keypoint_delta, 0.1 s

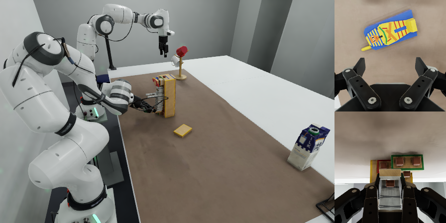R -91 592 976, 75 57 33, -39 -2 92, 31. L -34 408 1549, -1 100 0, 39 0 -92, 87. Camera 647, 0 53 85, 100 0 0

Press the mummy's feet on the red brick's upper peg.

R503509503492495530515497473 L500500500
